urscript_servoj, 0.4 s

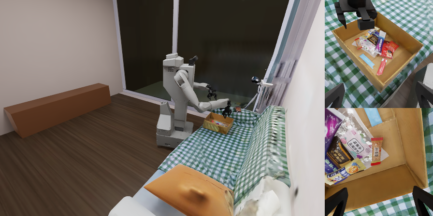R joints -41 -20 59 76 51 5 80, 623 -8 174, 14 4 -99, 62 77 12, 84. L joints -16 48 -3 -122 24 34 47, 427 193 322, 33 -75 -57, -88 -46 9, 89. Torso joints -508. Base. Camera 311 -1976 1154, -26 86 -43, 96 29 0
servoj([-0.7231, -0.3461, 1.0308, 1.3332, 0.8880, 0.0934, 1.3897]) # right
rq_move(17) # right
servoj([-0.2774, 0.8374, -0.0450, -2.1212, 0.4108, 0.5901, 0.8151]) # left
rq_move(3) # left
set_torso([-0.508])
set_base([0.000, 0.000, 0.0000])

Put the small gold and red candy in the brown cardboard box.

servoj([-0.7135, -0.4310, 1.0247, 1.5372, 0.8513, 0.0213, 1.4829]) # right
rq_move(0) # right
set_base([0.000, 0.000, -0.0001])
